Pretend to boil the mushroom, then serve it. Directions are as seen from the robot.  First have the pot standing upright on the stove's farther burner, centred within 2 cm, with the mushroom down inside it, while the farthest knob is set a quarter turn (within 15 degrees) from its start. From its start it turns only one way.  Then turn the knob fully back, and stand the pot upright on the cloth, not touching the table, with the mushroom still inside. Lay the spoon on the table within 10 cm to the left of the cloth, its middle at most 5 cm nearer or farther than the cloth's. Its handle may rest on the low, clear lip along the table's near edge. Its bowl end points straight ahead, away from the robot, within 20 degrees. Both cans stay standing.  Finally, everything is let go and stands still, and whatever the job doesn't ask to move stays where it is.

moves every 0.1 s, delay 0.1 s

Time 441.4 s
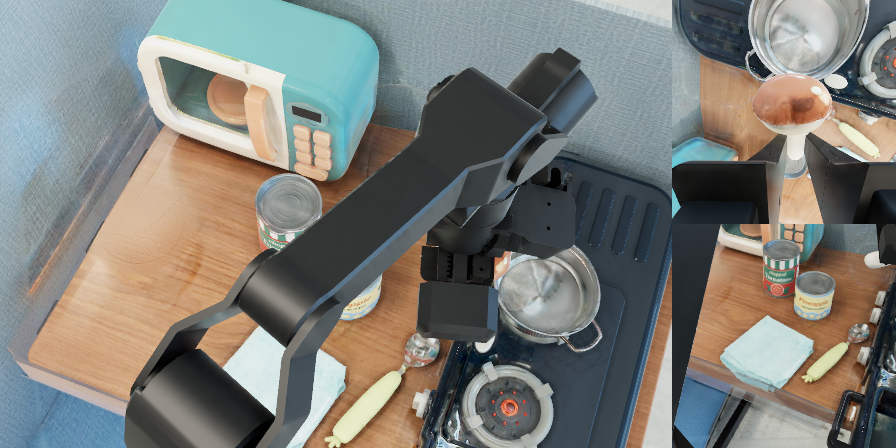C561 R528683338501599515488515402011

R544500492500503497490
R531501495500503498490
R514500499
R505501499
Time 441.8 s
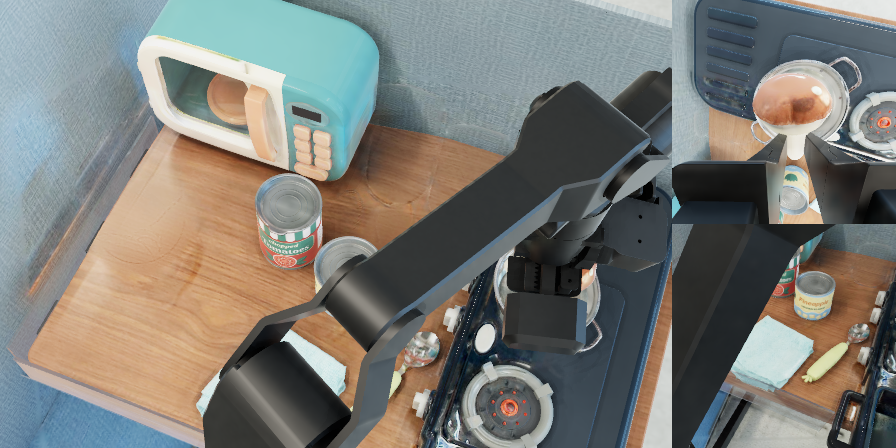C561 R544683336506599515485516402011

hold
hold
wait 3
R501508500498499502490
R502516499497500503490
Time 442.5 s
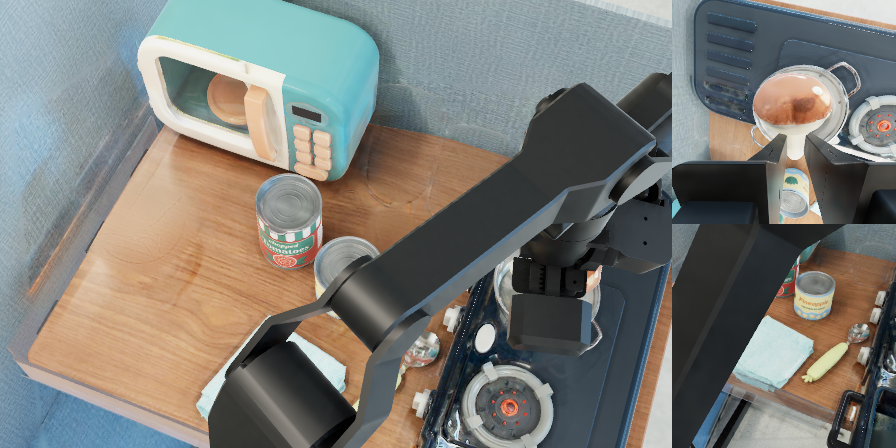C561 R545684336506599515485515402011

R501523501
R500526500
R501520500
R501512500
